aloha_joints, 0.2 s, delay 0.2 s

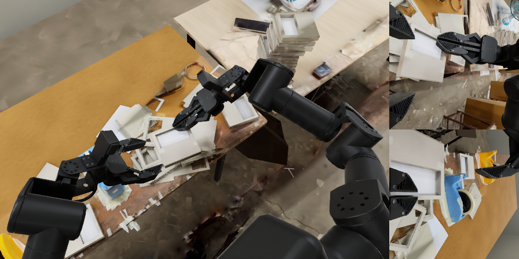R joints -36 -51 25 -99 -29 34 65, 524 -158 146, 20 81 -55, 97 -24 -1, 8. L joints -61 38 -50 -108 38 48 -55, 457 -30 204, -3 -83 -55, -100 3 1, 83. Camera 127 78 948, 38 -29 -88, -61 -79 0
[-1.060, 0.671, -0.867, -1.884, 0.667, 0.834, -0.968, 0.77, -0.622, -0.897, 0.436, -1.735, -0.503, 0.597, 1.131, 0.08]

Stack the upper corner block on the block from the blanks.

[-1.060, 0.670, -0.867, -1.884, 0.667, 0.834, -0.968, 0.78, -0.851, -0.732, 0.598, -1.488, -0.391, 0.449, 1.350, 0.00]
